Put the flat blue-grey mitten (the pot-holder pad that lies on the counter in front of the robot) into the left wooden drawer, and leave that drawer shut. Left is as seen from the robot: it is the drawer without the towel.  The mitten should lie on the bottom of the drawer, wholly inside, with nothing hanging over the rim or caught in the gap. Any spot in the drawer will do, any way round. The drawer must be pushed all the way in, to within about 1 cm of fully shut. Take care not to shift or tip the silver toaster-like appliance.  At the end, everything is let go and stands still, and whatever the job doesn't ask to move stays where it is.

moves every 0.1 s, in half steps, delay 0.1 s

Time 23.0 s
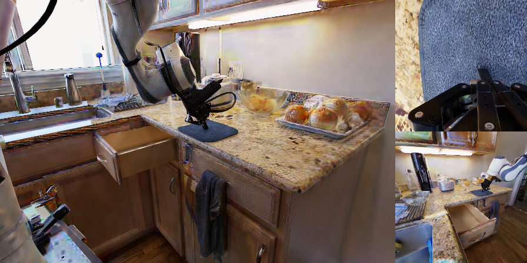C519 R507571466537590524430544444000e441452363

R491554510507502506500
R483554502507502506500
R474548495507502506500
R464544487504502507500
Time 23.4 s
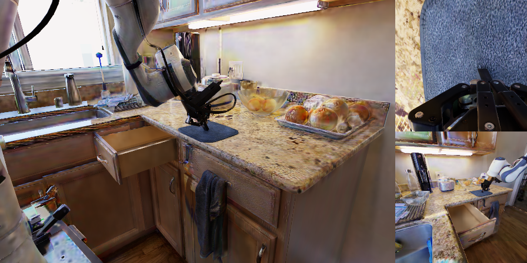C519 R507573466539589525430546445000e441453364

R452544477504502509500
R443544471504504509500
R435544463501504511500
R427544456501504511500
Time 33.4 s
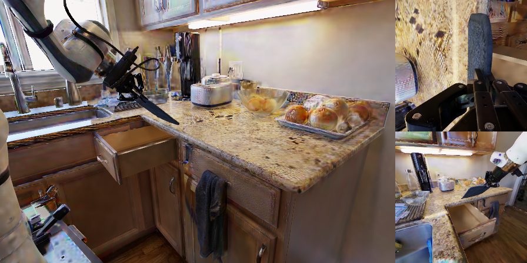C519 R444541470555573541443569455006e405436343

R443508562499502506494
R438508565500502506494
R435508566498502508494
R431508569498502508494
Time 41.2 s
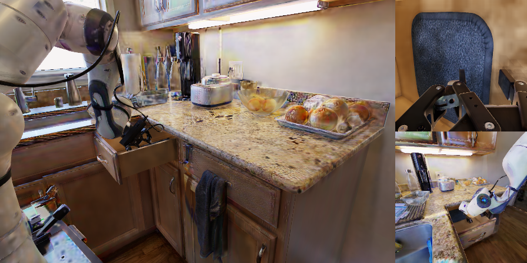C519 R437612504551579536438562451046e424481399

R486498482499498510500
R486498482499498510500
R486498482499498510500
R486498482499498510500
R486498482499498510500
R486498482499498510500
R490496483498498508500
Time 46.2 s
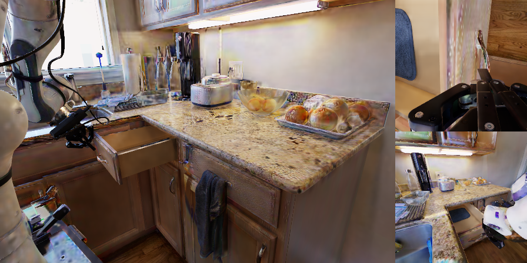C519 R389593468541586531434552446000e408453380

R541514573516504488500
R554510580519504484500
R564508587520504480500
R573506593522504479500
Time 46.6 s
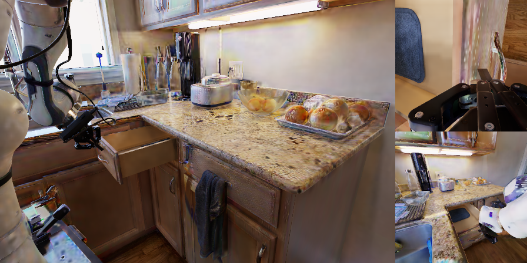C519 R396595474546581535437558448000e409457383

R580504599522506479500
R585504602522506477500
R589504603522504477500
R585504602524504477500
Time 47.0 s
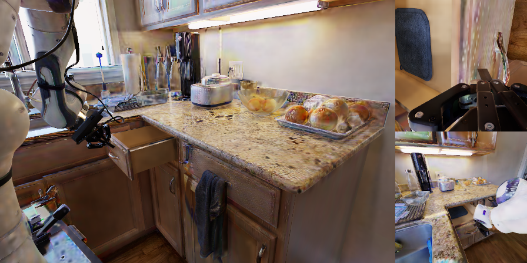C519 R406595482552575540442566452000e410460386

R585504602525504475500
R585504602525504475500
R584504600525504475500
R583506602524504477500
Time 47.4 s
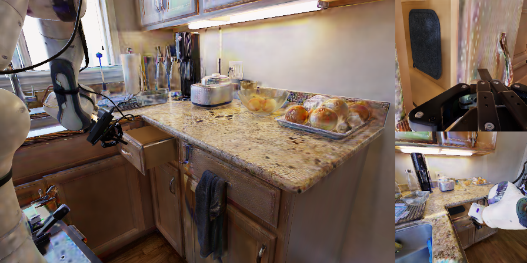C519 R419595492560566545450575458000e411465391

R585506602524502477500
R574506596524502479500
R575506594523502481500
R575506594521502481500
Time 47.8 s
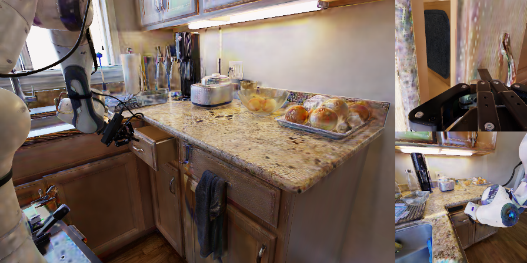C519 R430595500565558549456582463000e413470394

R575506594521502481500
R573508593521502481500
R554508578518502486500
R547508574518500488500
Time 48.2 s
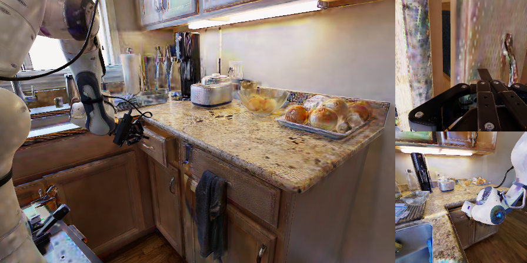C519 R439595508569551551461586467000e414475397

R542506569518500488500
R534504560515500489500
R533504558515500491500
R531504556515500491500
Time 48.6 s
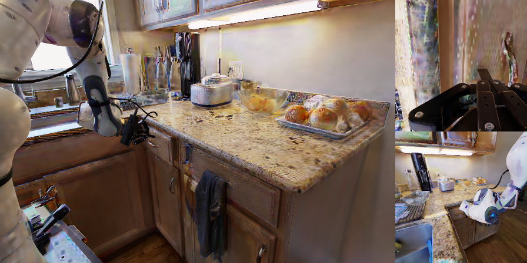C519 R443596511570549552463587468000e415478399

R529504555512500493500
R524504550512500493500
R523504547512500493500
R521504547512498493500
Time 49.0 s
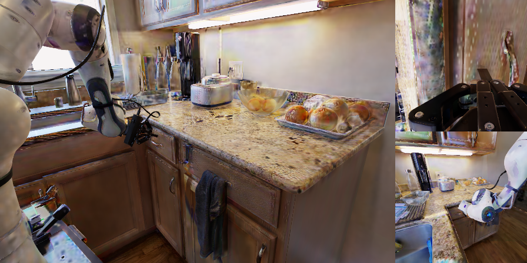C519 R446596514571547553464588470000e415480400

R522504545510498494500
R523504545510498494500
R525504546510498494500
R523504545510498494500
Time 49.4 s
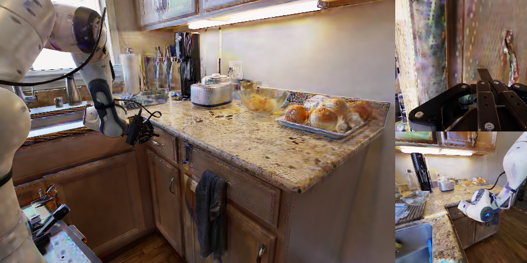C519 R447596515571547553464588470000e415481401

R523502545510498494500
R524502543510498494500
R524502543510498494500
R524502543510498494500
R524502543510498494500
R524500543510498494500
R524500543510498494500
R502496525510498494500
R478492507510498494500
R454488488509498496500
R452486486509500496500
R440474470506500500540
R434462458503502503540
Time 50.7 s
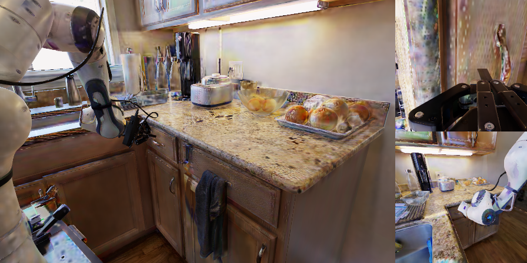C519 R441596514570546554465589470003e414479400

R432454450500502506540
R446456455501502504540
R453458457501502504540
R461464461500502502540
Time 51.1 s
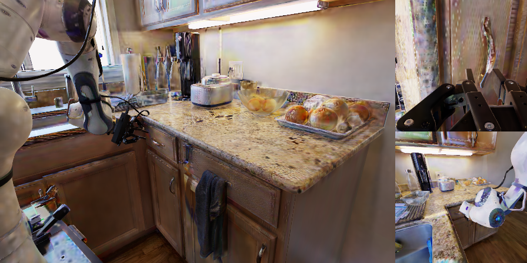C519 R432592507568550553461586468037e411473397

R465470466500502502540
R468474473500502502540
R473476478500500502534
R477478484500500500526
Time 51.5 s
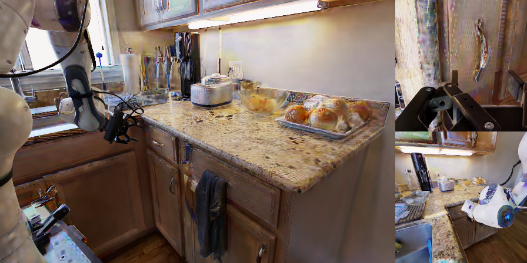C519 R428589503567553552458585467071e410468393

R480482489500500500517
R480484491500500500509
R479484493
R479484493500500500500
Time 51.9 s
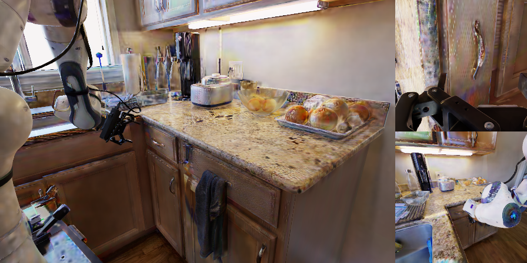C519 R425587500567555551457584467088e409465391

R483486496
R487488501
R491490504
R492492506
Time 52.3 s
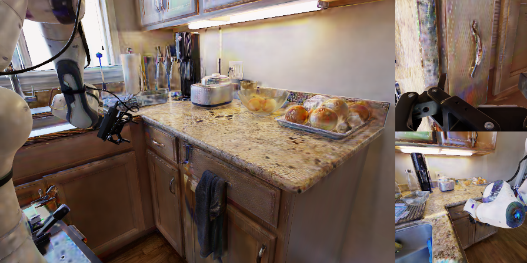C519 R424586499566555551457583466088e409464391

R494492507
R494492507
R494492507
R494492507
R494492507
R494492507
R495494505
R499496504
R501498502
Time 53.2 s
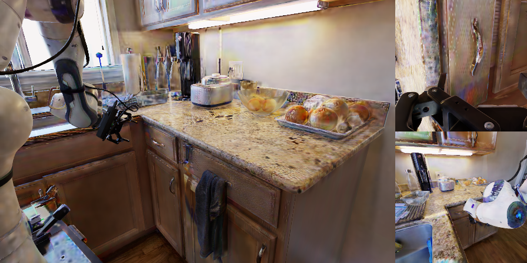C519 R423585500566555551457584466088e409464390

R503500503
R503500503
R503500503
hold
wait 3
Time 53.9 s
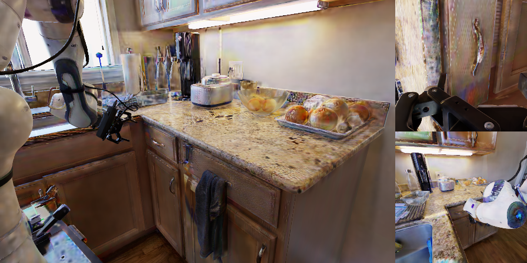C519 R423585499567554551457584467088e409464390

hold
hold
hold
R500502502
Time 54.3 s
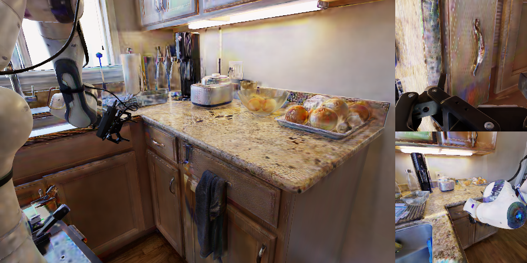C519 R423585500567554551458584467088e409464390

R500502502
R500502502
R500502502
R501502502
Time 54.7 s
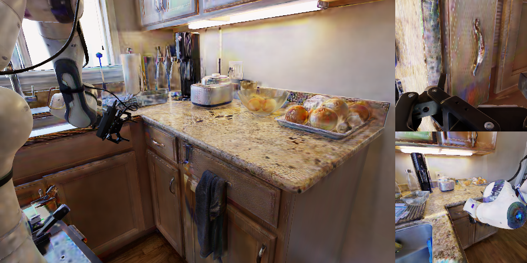C519 R423585500567554551458584467088e409464390

R501504502
R501504502
R501504502
R500504502
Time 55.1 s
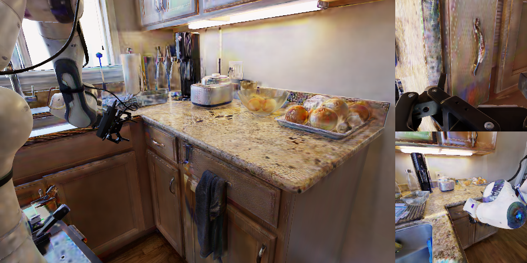C519 R423585500567554551457584467088e409464390

R501504502
R500504502
R500504502
R500504500
done
